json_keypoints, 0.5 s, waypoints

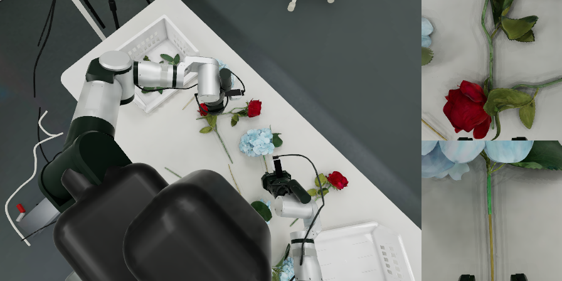R 364 -130 69, 27 41 -87, 84 -54 0, 23. L 384 234 157, 9 -7 -99, -55 -83 1, 24. Camera 153 20 1056, 13 13 -98, 72 -69 0
{"right": {"points": [331.5, -178.9, 173.8, 345.6, -117.8, 69.2, 382.0, -141.3, 69.4]}, "left": {"points": [374.0, 242.3, 276.3, 372.0, 215.6, 157.2, 396.5, 252.4, 156.8]}}

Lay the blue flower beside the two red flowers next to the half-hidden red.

{"right": {"points": [344.8, -157.0, 129.7, 358.7, -95.5, 25.3, 395.8, -119.6, 25.4]}, "left": {"points": [373.8, 242.2, 276.3, 372.1, 215.8, 157.2, 396.3, 252.3, 156.8]}}
